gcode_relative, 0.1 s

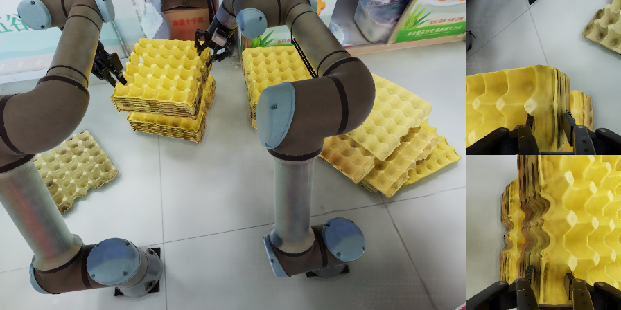R 662 38 269, 0 52 -86, 23 83 50, 40. L 589 341 257, -37 -41 -83, 21 84 -50, 40. Camera -143 -6 962, 50 -3 -87, -9 -100 -1

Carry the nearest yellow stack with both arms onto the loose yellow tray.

T1 G91 G1 X1.5 Y1.0 Z-2.7 A0.0 B0.0 C-0.2 S0.0
T2 G91 G1 X2.9 Y1.2 Z-2.8 A0.0 B-0.1 C-0.2 S0.9
